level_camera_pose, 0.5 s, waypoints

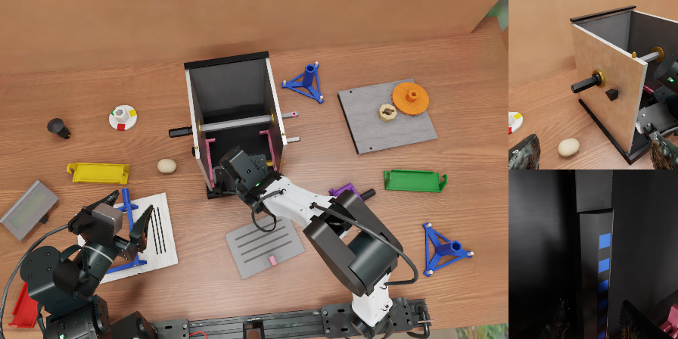R -13 916 334, -6 81 59, -13 -59 80, 30. L -235 675 174, 37 24 90, 92 4 -39, 69. Camera 947, -1 94 34, 100 1 0
R497729334494581559487441580030 L441669293537524590592504461069

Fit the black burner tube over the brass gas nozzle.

R495729334494581559486441580030 L442669293537525590592504461070
